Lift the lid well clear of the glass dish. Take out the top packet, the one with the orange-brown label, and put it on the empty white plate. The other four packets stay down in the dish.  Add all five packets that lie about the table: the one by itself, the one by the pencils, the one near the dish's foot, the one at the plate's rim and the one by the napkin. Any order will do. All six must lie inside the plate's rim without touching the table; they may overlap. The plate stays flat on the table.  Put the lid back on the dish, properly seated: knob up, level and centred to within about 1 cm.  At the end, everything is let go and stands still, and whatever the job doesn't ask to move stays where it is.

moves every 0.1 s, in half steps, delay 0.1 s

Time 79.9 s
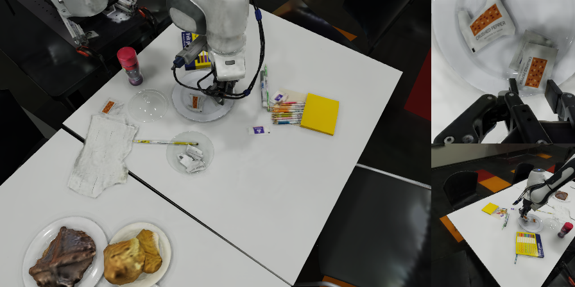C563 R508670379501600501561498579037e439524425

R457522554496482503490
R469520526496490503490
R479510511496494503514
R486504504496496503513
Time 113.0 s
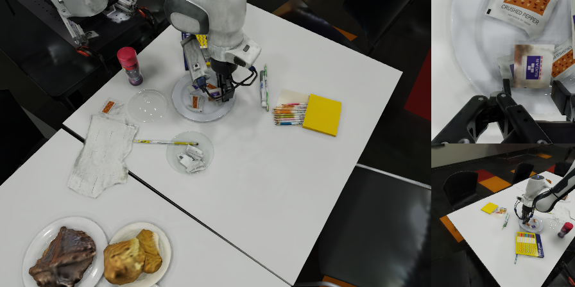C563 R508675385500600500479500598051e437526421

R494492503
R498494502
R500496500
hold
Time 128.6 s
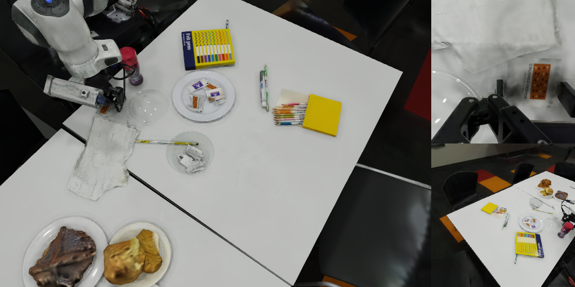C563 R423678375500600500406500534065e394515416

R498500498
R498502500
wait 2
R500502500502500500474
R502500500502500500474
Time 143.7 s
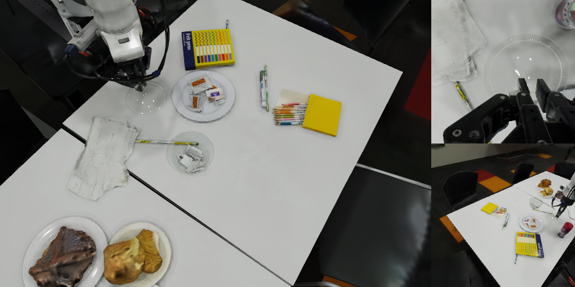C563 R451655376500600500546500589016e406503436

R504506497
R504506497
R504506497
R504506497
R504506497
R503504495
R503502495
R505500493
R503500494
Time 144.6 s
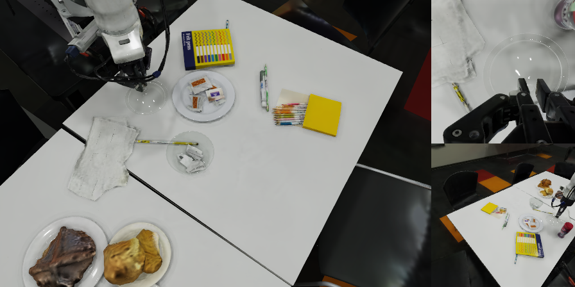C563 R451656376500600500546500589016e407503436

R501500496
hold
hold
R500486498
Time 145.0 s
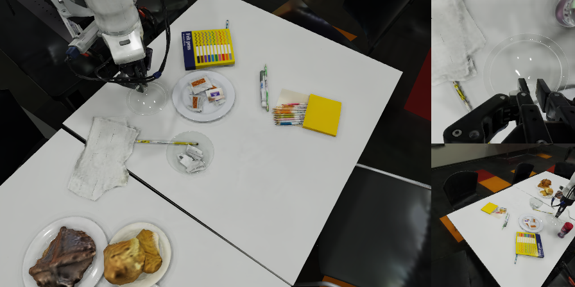C563 R452655375500600500546500589016e407503435

R501472496
R519448473
R532424455
R559428419
R584440390
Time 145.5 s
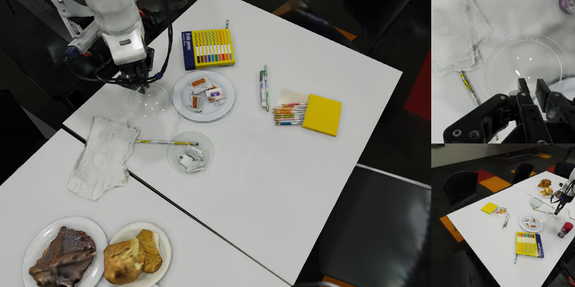C563 R455651370501600500546500589016e407503435

R601464371
R612490359
R613512355
R609524354506502503490
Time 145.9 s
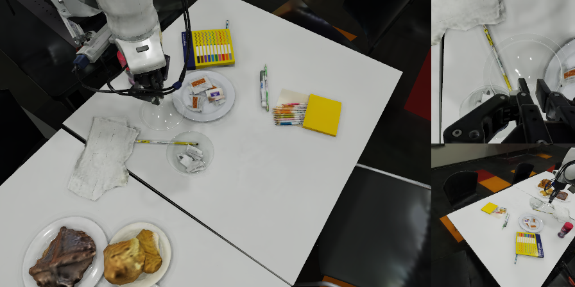C563 R468642353502600498545501589016e409507429

R592534374505502503490
R576538393505502503490
R551540428503502506490
R530538457501502506490
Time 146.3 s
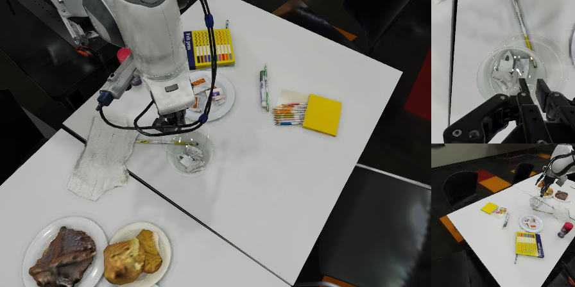C563 R481645335503600500545499589016e414518415

R515526478501502506490
R507514491501502506490
R501502496499502506490
R500498498499502508490
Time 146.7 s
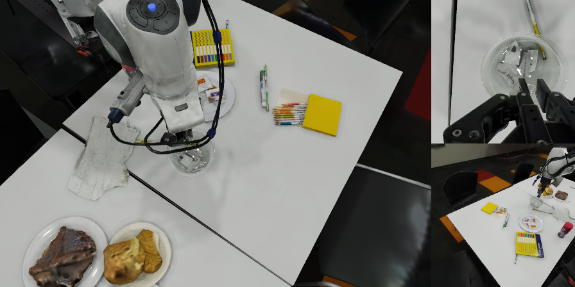C563 R484649331503600501545498589016e416524410

R498496500499500508490
R498498500499500508490
hold
hold
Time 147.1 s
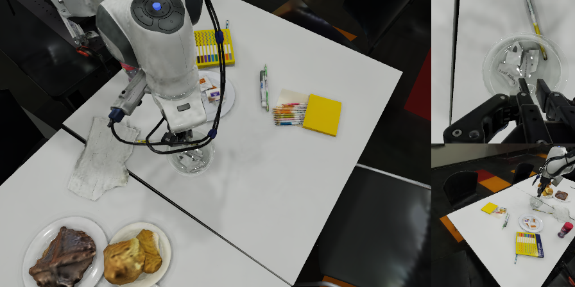C563 R484648331501600500545499589016e417524410

hold
hold
hold
R499506496
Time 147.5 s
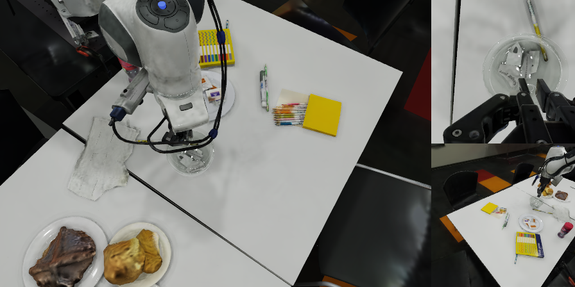C563 R484649331500600500545500589016e418524410

R501510492
R501514492
R501516492
R501516494
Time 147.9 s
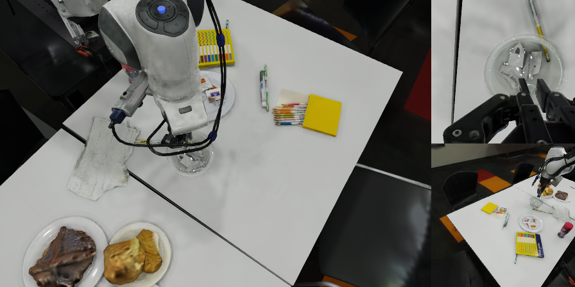C563 R484650330499600500546500589016e418525410

R503514495
R504508497
R504506497
R502506500500500498540
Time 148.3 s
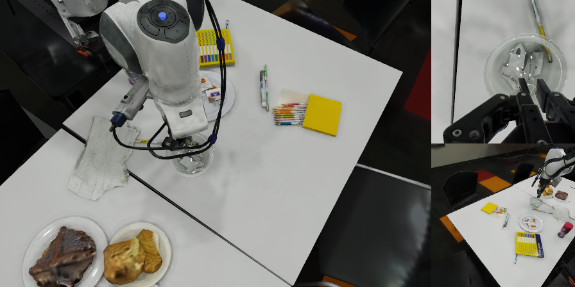C563 R484651330499600501546500589016e418526409

R502506500500500498540
R502506500500500498540
R502506500500500498535
R502506500500500498526
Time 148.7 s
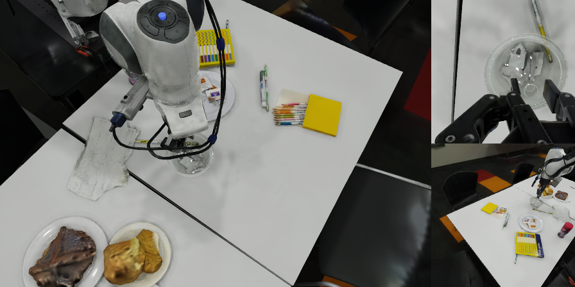C563 R484651330499600501546500589038e418526409

R504504499500500498518
R504504499500500498509
R504502497
R504500497
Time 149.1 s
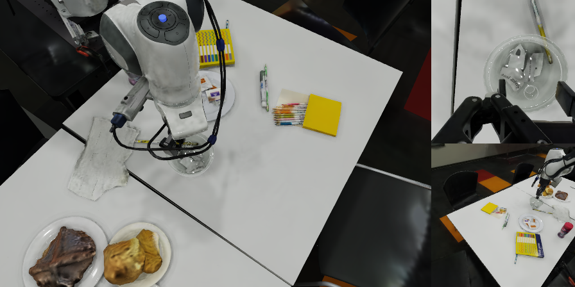C563 R484652330499600501546500589060e418527409

hold
R502486500500500498528
R500472502500500498528
R495434507500500500526
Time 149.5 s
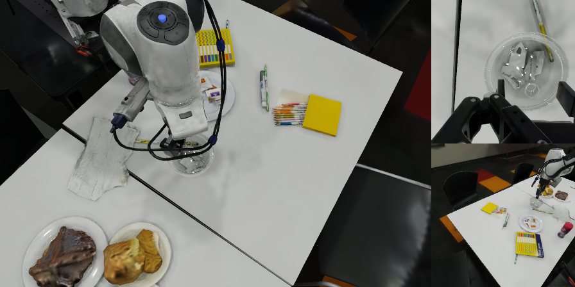C563 R484652329500600500546500589067e418526409

R490400516500500500517
R483382525502500500508
R475378536
R472402542506498501500
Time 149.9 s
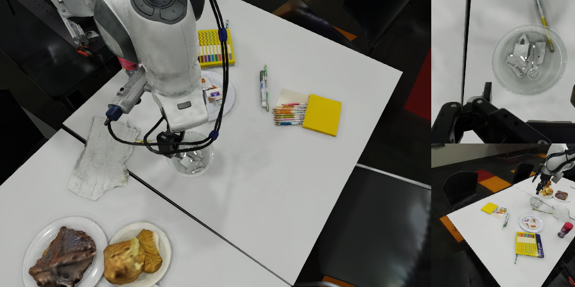C563 R485642327501600497547502588088e417523412

R468432545506496503500
R472462544506496503500
R477482541508496501500
R481492537508496501500
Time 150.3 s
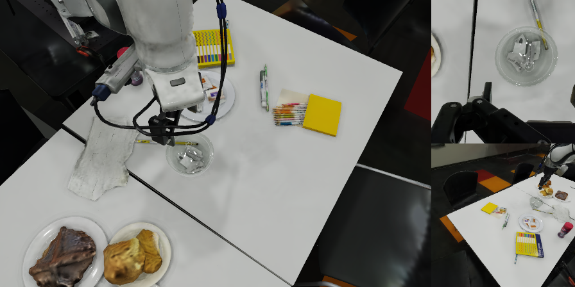C563 R483632328500600497547503588088e416518416

R483492535508496501500
R482490531508498501500
R484490530506498501500
R485488526
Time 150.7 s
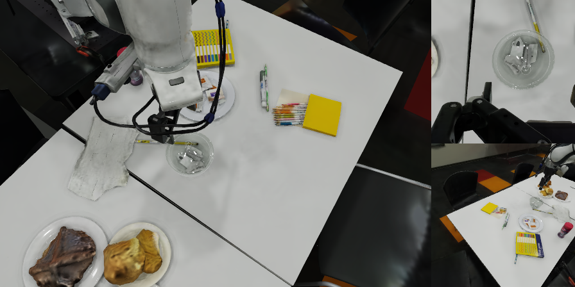C563 R483632330500600498547501588088e415517417

R489490520
R494492513
R497496506
hold
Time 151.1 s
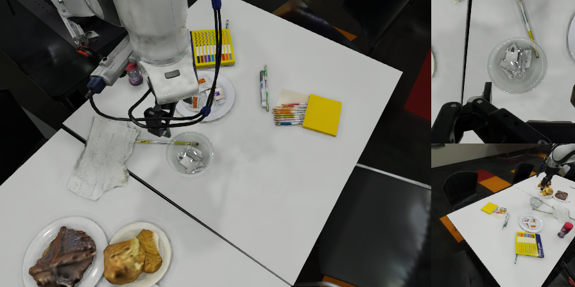C563 R481630333500600500546500589088e414515419

R501502496
R503504495
R503504494
R503504494
R503504494
R503504494
R503504495
R503504495
R503504495
R503504495
R503502494
R503502494
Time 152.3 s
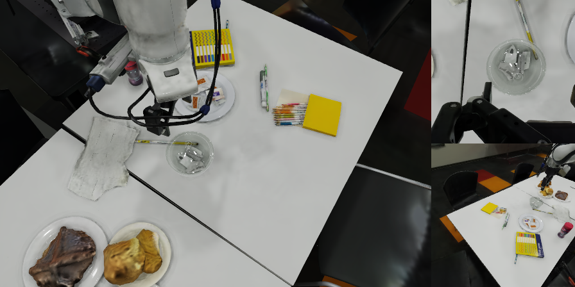C563 R481630333499600500546500589088e414515419

R505500493
R503500495
R503500495
hold
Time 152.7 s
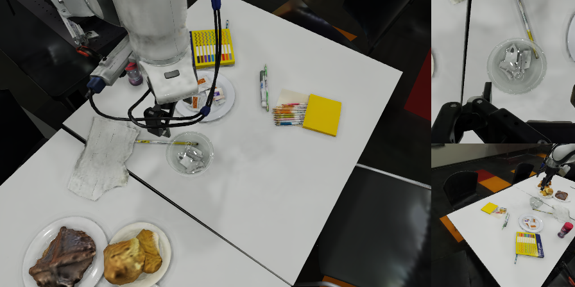C563 R481631333500600500546500589088e414515419

hold
hold
hold
hold
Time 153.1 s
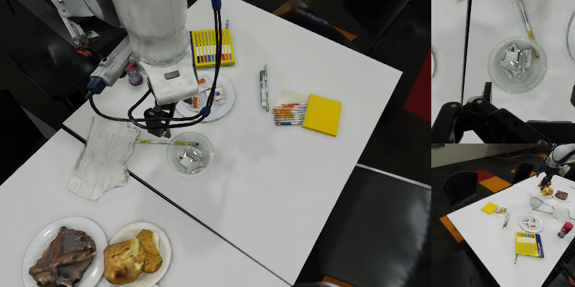C563 R481631332500600500546500589088e414515418

done
